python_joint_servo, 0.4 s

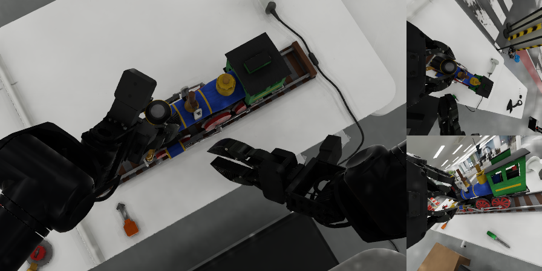R joints -52 -54 112 -128 167 -39 36, 343 -74 145, 69 47 -55, -68 16 -71, 29. L joints -72 37 -90 -102 75 45 8, 461 -21 202, 28 -51 -82, -88 -48 0, 49. Camera 216 34 1101, 18 -11 -98, -52 -86 0
right.servo_j([-0.905, -0.947, 1.957, -2.226, 2.915, -0.673, 0.628])
right.gripper.move(0.029)
left.servo_j([-1.258, 0.647, -1.577, -1.775, 1.303, 0.778, 0.139])
left.gripper.move(0.049)

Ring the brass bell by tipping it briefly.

right.servo_j([-0.952, -0.935, 1.997, -2.221, 2.896, -0.664, 0.645])
right.gripper.move(0.030)
left.servo_j([-1.243, 0.506, -1.557, -1.693, 1.347, 0.802, 0.214])
left.gripper.move(0.006)
